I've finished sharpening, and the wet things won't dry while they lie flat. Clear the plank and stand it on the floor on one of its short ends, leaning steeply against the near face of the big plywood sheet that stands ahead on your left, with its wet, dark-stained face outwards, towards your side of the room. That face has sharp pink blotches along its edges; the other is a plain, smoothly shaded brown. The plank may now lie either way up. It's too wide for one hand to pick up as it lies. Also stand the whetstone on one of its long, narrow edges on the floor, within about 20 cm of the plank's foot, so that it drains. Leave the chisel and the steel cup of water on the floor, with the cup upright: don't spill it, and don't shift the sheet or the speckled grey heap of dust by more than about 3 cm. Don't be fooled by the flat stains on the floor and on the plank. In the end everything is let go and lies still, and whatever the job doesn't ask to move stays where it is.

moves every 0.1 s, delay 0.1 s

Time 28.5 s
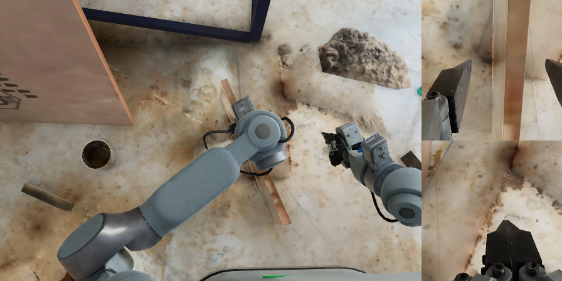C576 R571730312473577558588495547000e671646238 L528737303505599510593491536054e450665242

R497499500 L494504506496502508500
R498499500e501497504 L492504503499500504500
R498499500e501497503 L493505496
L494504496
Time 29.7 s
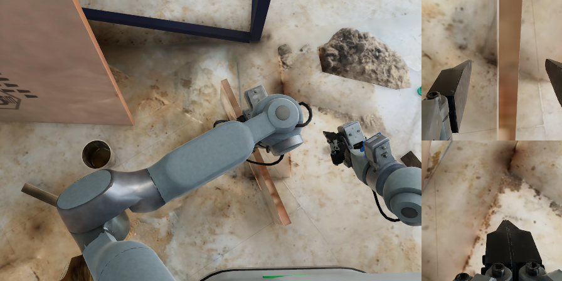C576 R570729312473577558588496547000e672645239 L526738304499600507593498536054e450658256

hold
L501511501
L502522502
L502536501e505499507
L501543502e507500508
L497537502
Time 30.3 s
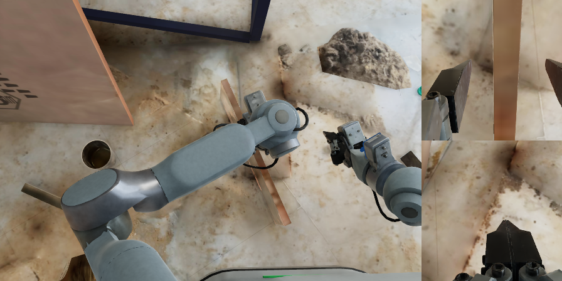C576 R570729312473577558588496547000e672645239 L527751305500600507593498536054e452659256

L498529501
L500516500
L501505500
L503499501
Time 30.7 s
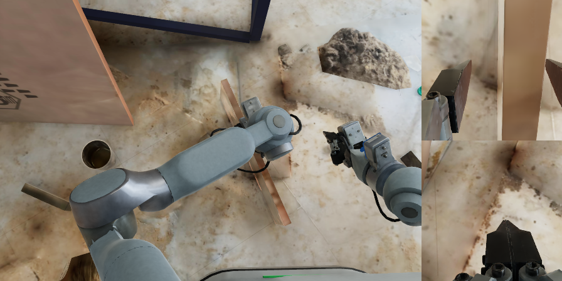C576 R570729312473577558588496547000e672645239 L526758305499600507593499536054e453660256

L503499501
L502499501
L502499501
L502499501
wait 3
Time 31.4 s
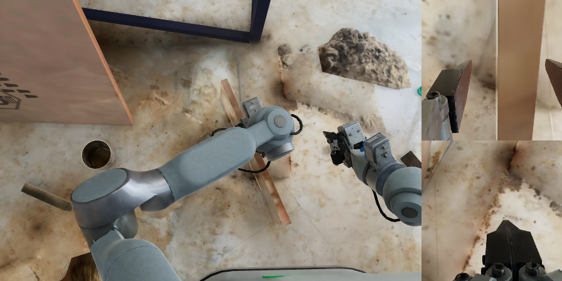C576 R570729312473577558588496547000e672645239 L526758305499600507593499536054e454660256

hold
L500500500500500500460
L500500500500500500460
L500500500500500500465
L500500500500500500484
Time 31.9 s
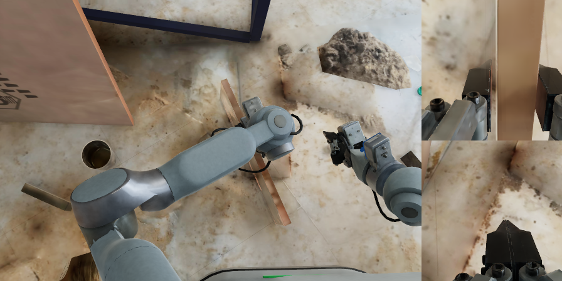C576 R570729312473577558588496547000e672645239 L526758305499600507593499536019e453660256

L499500500500500500490
L499500500500500500490
L500500500500500500490
L500488500
L499475500
L498455508506500500490
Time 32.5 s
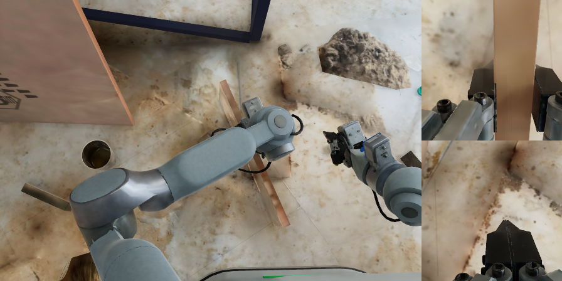C576 R570729312473577558588496547000e672645239 L525755303498600505594500535019e451658257

L495442516513500501490e479477508
L490443521520502502490e474474505
L486450522525503504490
L484460517526502504490
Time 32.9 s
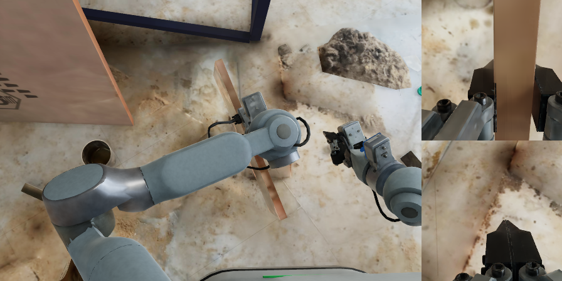C576 R570729312473577558588496547000e672645239 L519733312492594532594496534019e443651256

L486466515525503504490
L485469515524503504490
L484469515524502504490
L483469516525502504490
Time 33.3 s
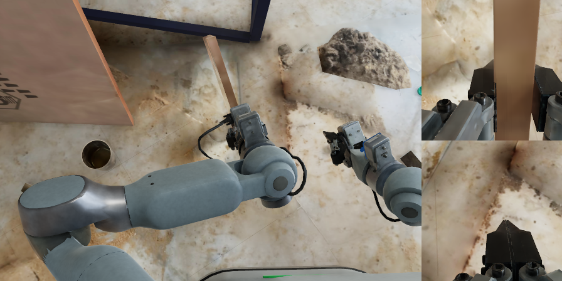C576 R570729312473577558588496547000e672645239 L511719321487575565595491529019e436648252

L483470516525502504490
L481471516525502504490
L481472516525501504490
L473472513523499507490e492506474
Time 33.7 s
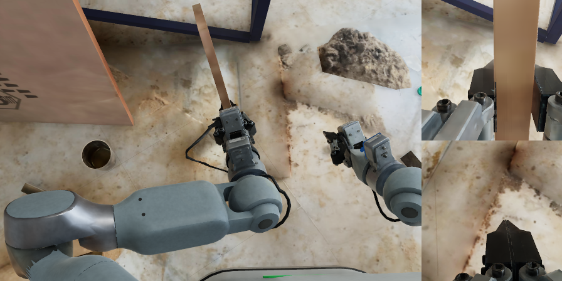C576 R570729312473577558588496547000e672645239 L505707327485549586596488523019e432646246

L465472510523497510490e493509469
L450475502519492513490
L441478494515489516490
L438483486509486517490e499520436
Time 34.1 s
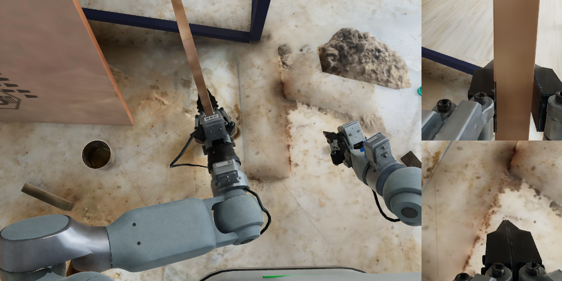C576 R570729312473577558588496547000e672645239 L486694328472514595596500529019e430650231

L436489479504482517490e507526424
L433494472500480516490
L434493471499480516490
L435492471499480516490e524516439
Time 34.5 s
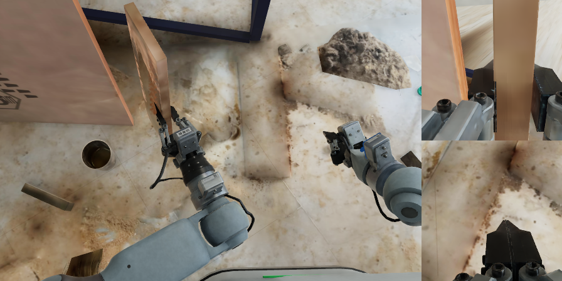C576 R570729312473577558588496547000e672645239 L462691317447503585583522551019e434658207

L435493470499480516490e527515445
L433494470498479516490
L434493471498479516490
L434492476500480514490e527512476
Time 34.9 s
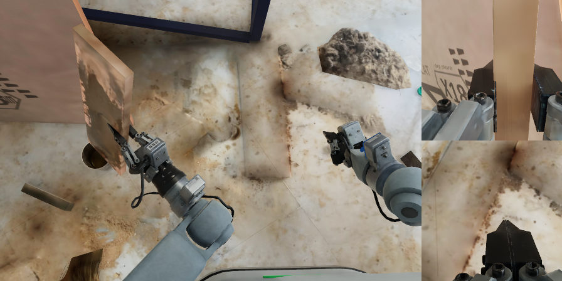C576 R570729312473577558588496547000e672645239 L438689305427491567559541570019e444663190

L431495479500479512490e526513485
L429497487500479508490
L430497494501479504490
L432498507503480499490e528524525
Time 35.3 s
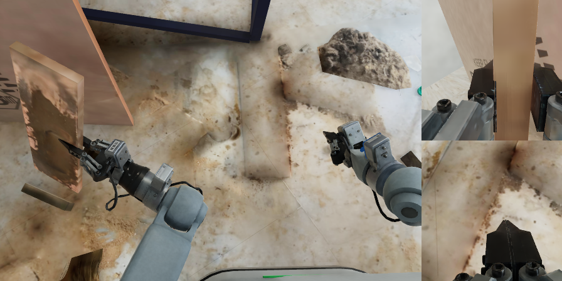C576 R570729312473577558588496547000e672645239 L411691299412485544533547582019e454669189

L433501516504480495490e536529535
L436508520506481492490
L438512525506482491490
L454526529505487493490e525513566
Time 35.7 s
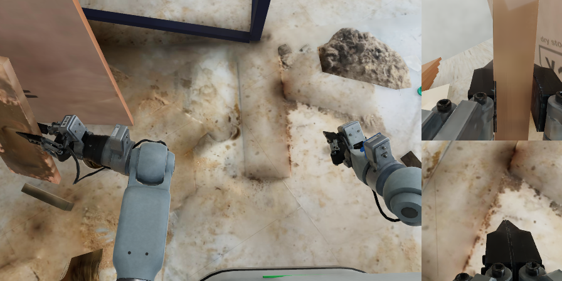C576 R570729312473577558588496547000e672645239 L386697307402494520516540590019e463677206

L466537530504490495490e527508567
L482551525501494497490
L490550524
L497536522
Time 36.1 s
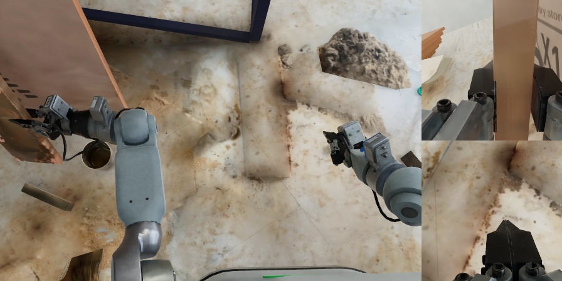C576 R570729312473577558588496547000e672645239 L377715317401499511510535593019e470679230

L499523521
L498511514
L499509507
L499504502
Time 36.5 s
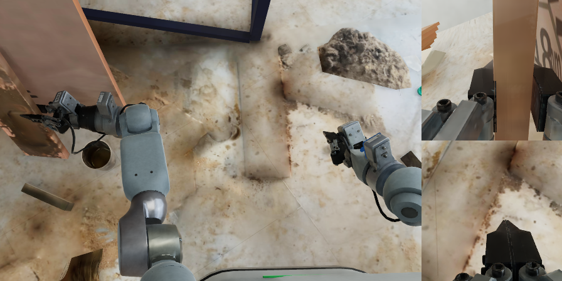C576 R570729312473577558588496547000e672645239 L377724322401499511510536593019e472676242

L499498503
L499495504
L500495504
L500494503
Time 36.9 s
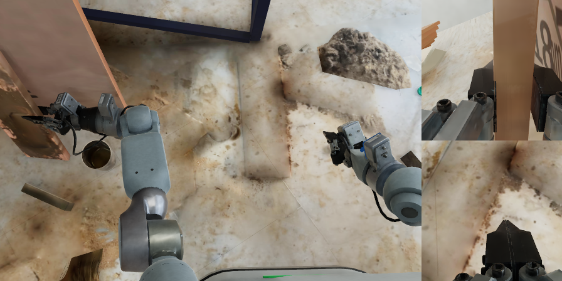C576 R570729312473577558588496547000e672645239 L377725322401499511510537592019e472675244

L500494503
L499495503
L499497501
L499497501
L499498500
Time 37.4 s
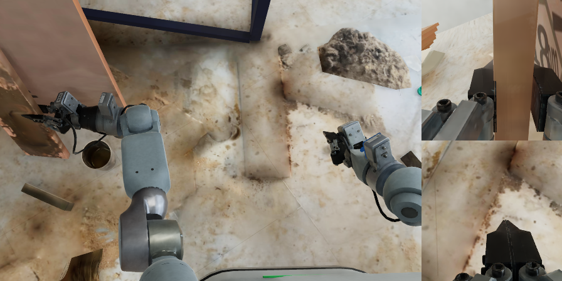C576 R570729312473577558588496547000e672645239 L377724323401498511510536593019e472675244

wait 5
L500500500500500500524
L501500500500500500524
L502503499500499499518
L503507497499500499505
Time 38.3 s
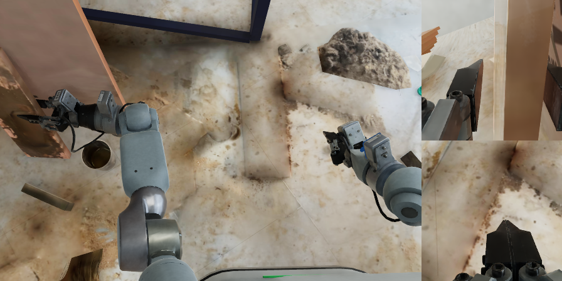C576 R570729312473577558588496547000e672645239 L376722323401496511509536593039e472675244

L515507497
L527507495
L546506489
L556502481
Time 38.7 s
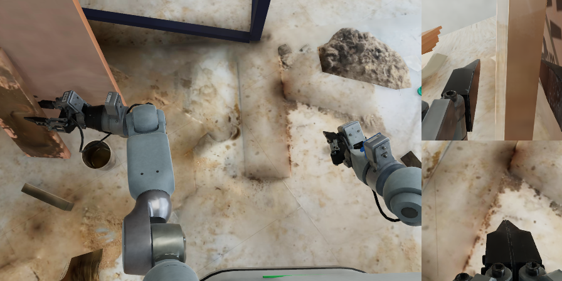C576 R570729312473577558588496547000e672645239 L385722321401496510508536593042e475678238

L552499467
L542494456
L527494459e518509449
L520497469e518506462
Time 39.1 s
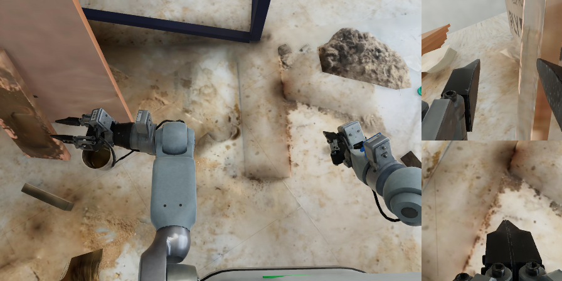C576 R570729312473577558588496547000e672645239 L401719309401496511509536593042e481683222

L508501481
L502503491
L501504497
L501505497
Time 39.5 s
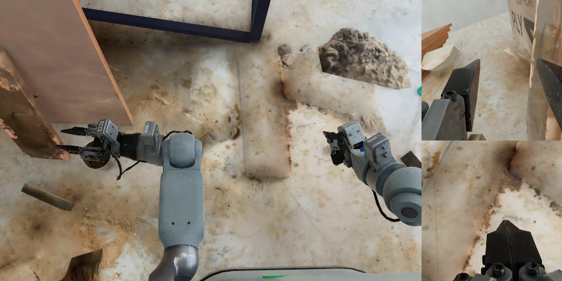C576 R570729312473577558588496547000e672645239 L404717304401496512510536593042e485684214

L501505497
L501504497
L501503498
L500502499
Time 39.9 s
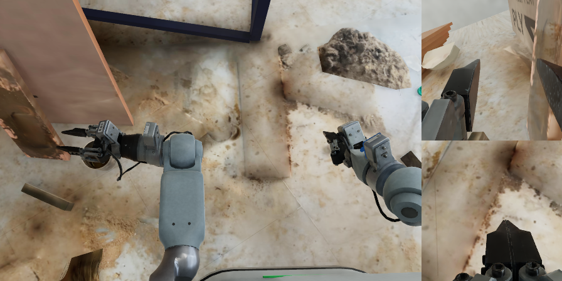C576 R570729312473577558588496547000e672645239 L405718303401497511510536593042e485684214

hold
hold
hold
hold
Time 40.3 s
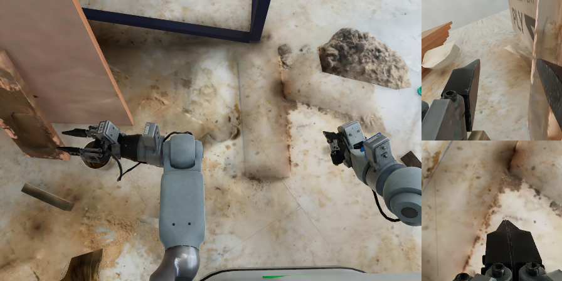C576 R570729312473577558588496547000e672645239 L405719303401497511510536593042e485684214

hold
hold
hold
hold
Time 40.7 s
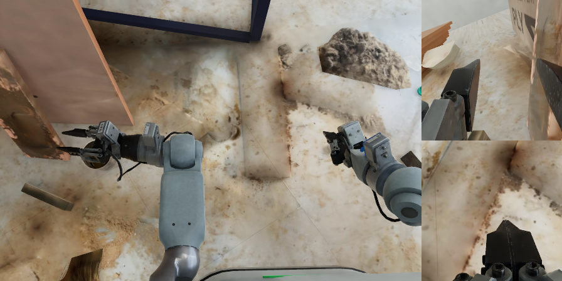C576 R570729312473577558588496547000e672645239 L405719303401497511510536593042e485684214

hold
hold
hold
hold
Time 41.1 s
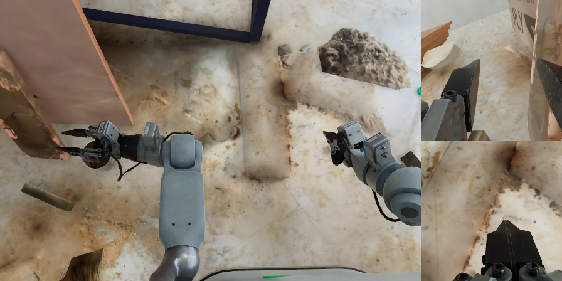C576 R570729312473577558588496547000e672645239 L405719303401497511510536593042e485684214

done
